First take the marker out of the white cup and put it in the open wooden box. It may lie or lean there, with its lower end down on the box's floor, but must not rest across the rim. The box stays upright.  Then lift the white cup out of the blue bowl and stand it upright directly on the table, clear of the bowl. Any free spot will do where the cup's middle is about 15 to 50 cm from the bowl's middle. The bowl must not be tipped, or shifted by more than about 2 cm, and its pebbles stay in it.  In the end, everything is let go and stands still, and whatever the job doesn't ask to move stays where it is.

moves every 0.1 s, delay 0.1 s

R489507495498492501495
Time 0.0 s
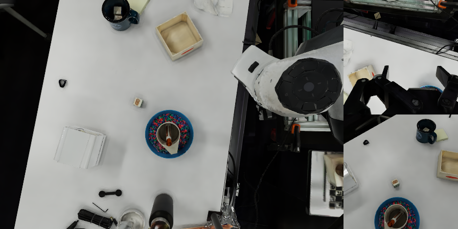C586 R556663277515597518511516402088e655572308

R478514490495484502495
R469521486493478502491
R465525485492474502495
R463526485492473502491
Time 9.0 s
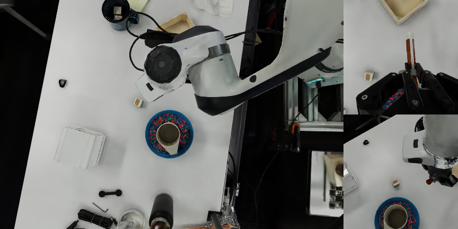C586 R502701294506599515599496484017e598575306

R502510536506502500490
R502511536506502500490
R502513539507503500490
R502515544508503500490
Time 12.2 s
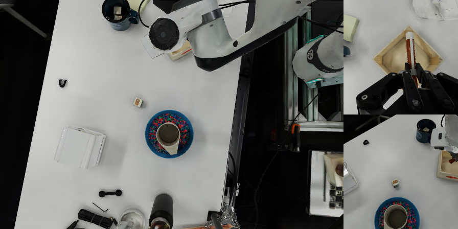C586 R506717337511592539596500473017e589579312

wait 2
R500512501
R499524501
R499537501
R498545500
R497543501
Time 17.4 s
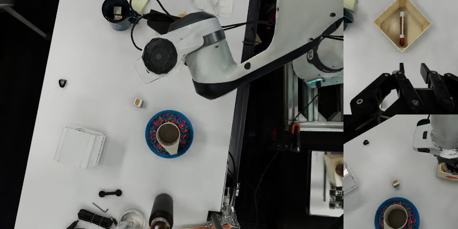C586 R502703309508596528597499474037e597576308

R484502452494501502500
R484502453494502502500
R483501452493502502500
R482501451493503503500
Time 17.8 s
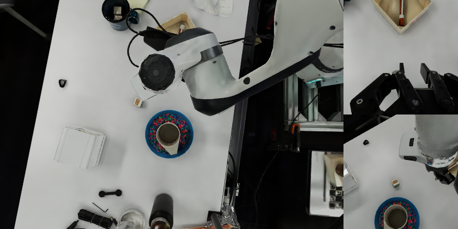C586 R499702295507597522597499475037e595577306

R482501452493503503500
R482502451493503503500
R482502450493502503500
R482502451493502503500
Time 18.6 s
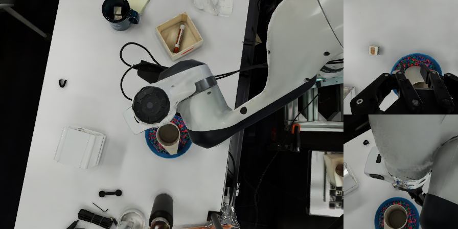C586 R494701268503600508597499475037e590580301

R485503469496503502500
R486503473496503502500
R487502475496503502500
R488502476496503501500
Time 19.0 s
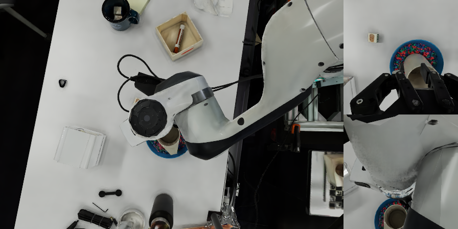C586 R491701259502600505597499475037e588581299

R489502479496502501500
R490502482497502501500
R490502484497502501500
R491502484497503501500
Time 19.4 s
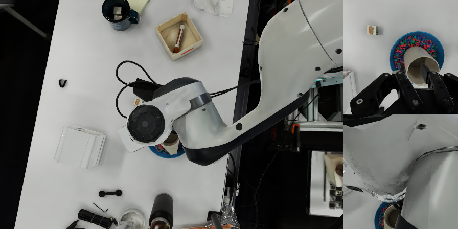C586 R490701255502600503597499475037e587582299

R491502484497503501500
R491502485498503502500
R491502488498503502500
R492502491498502501500
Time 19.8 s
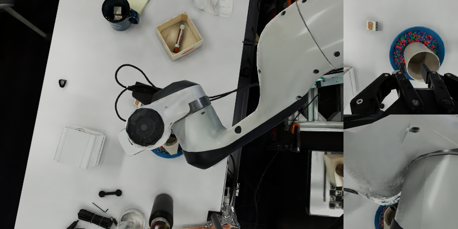C586 R490701252501600501597499475037e586583298

R493502493
R493502494
R493502494
R493502494
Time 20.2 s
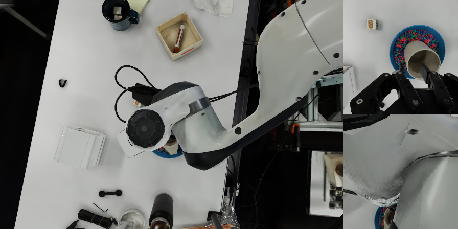C586 R489701251501600501597499475037e586583298

R494502495
R496502497
R497501500
hold
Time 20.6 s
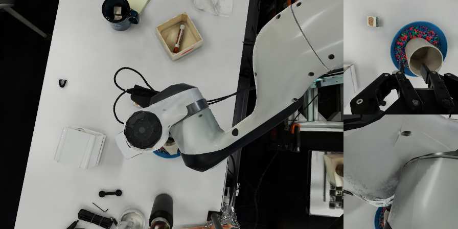C586 R488702250500600500596499474037e585584298

hold
hold
hold
hold
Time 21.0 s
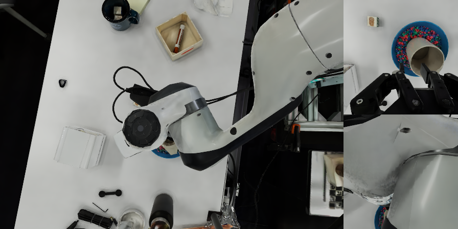C586 R487702250500600499596499473037e584585298

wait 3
R501513500
R501525499
R501534499
R501538500
R501533501
R501525502
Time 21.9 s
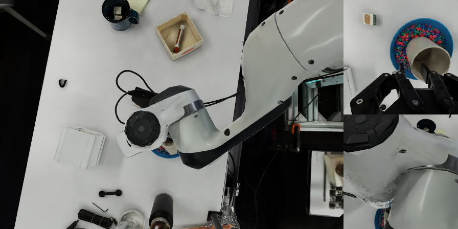C586 R487710249501600498596498473037e581587297

R500516503
R500509504503499502500
R500504505503499502464
R500502505503499502464
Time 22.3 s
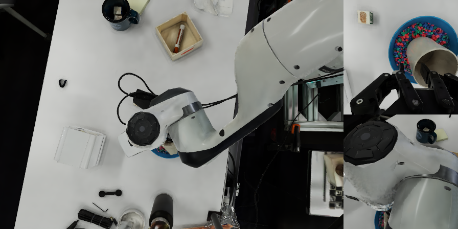C586 R488715248502600497596498472037e578589297

R501502504503499502468
R501502504503499501477
R501502504503499501487
R501502504
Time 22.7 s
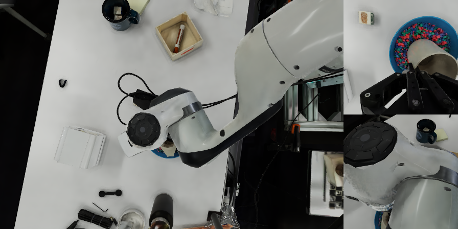C586 R487715248501600498596499472005e578589297

R501502504
R501502504
R502502504
R502502504
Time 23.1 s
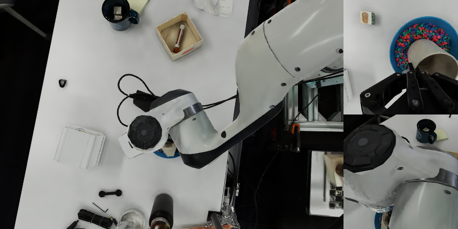C586 R487715248500600499596500473004e578589296

R502502504
R502502504
R502502503
R502502502
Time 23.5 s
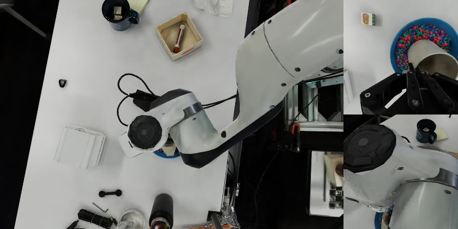C586 R487715249500600500596500473004e579589296

R502502502
R502502502
R502490501
R502478501
R501457501
R500437499
R499442496
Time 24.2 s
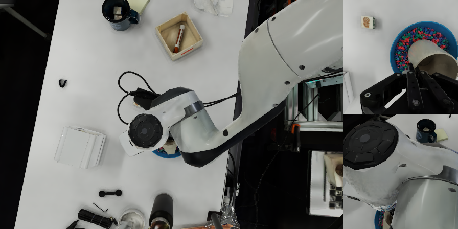C586 R488714250500600501596500473004e580588296

R499455494
R499473492
R500485490497500499496
R500490490497500498496
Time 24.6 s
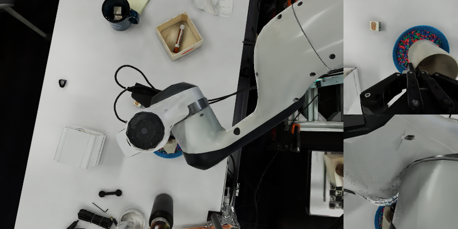C586 R488702252499600503596502472004e585584298

R500490490497500499496
R499490490497500499496
R498490491497500499496
R498492495
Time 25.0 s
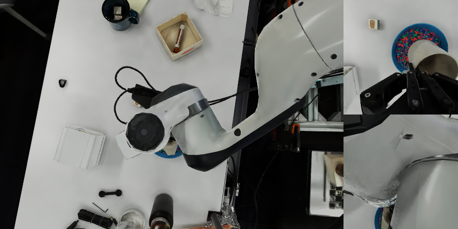C586 R488701250499600501596501472004e585584298

R499495498
hold
hold
hold
